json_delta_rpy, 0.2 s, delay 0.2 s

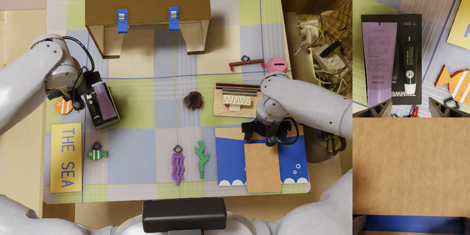R 247 -260 19, -33 0 -94, 2 100 0, 69. L 383 261 160, 0 0 -100, -33 94 -1, 26. Camera 91 11 1116, 22 -1 -98, -5 -100 0

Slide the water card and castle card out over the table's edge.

{"right": {"position": {"x": 12.9, "y": -0.3, "z": -0.2}, "grip": 0.85}, "left": {"grip": 0.31}}
